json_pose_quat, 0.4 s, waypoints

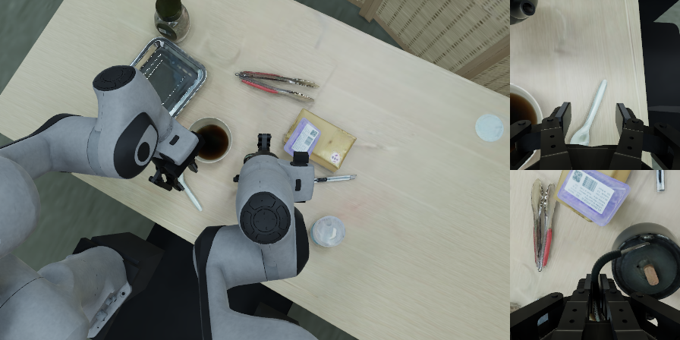R 437 9 191, 38 18 -91, -82 -39 -42, 7. L 320 150 134, -26 -34 -90, -97 10 24, 45. Camera 312 -34 1001, 11 5 -99, 45 -89 0
{"right": {"position": [0.437, 0.009, 0.191], "rotation": [0.180, -0.825, 0.524, -0.114], "gripper": 0.007}, "left": {"position": [0.320, 0.150, 0.134], "rotation": [0.217, 0.668, -0.710, 0.036], "gripper": 0.045}}

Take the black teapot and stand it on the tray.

{"right": {"position": [0.437, 0.009, 0.192], "rotation": [0.181, -0.825, 0.524, -0.114], "gripper": 0.000}, "left": {"position": [0.354, 0.139, 0.159], "rotation": [0.340, 0.733, -0.582, 0.094]}}
